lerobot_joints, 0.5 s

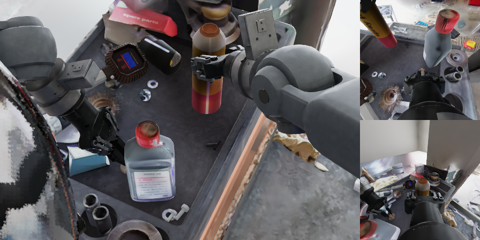R joints -141 -79 96 90 113 -16 11, 551 234 181, 41 71 -58, 87 -50 0, 59. L joints 153 -3 -96 -116 -42 32 44, 366 283 11, 22 -45 -86, -90 -43 -1, 13. Camera 31 -119 790, 48 39 -79, 63 -78 0
{"right_j1.pos": -140.8, "right_j2.pos": -78.7, "right_j3.pos": 96.4, "right_j4.pos": 90.4, "right_j5.pos": 112.5, "right_j6.pos": -15.8, "right_j7.pos": 11.4, "right_grip.pos": 58, "left_j1.pos": 152.9, "left_j2.pos": -3.3, "left_j3.pos": -96.5, "left_j4.pos": -115.9, "left_j5.pos": -42.0, "left_j6.pos": 31.6, "left_j7.pos": 43.9, "left_grip.pos": 13}

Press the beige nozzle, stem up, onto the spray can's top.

{"right_j1.pos": -147.1, "right_j2.pos": -81.9, "right_j3.pos": 98.1, "right_j4.pos": 86.3, "right_j5.pos": 108.5, "right_j6.pos": -15.8, "right_j7.pos": 12.9, "right_grip.pos": 17, "left_j1.pos": 152.9, "left_j2.pos": -3.3, "left_j3.pos": -96.5, "left_j4.pos": -115.9, "left_j5.pos": -42.0, "left_j6.pos": 31.6, "left_j7.pos": 44.1, "left_grip.pos": 0}
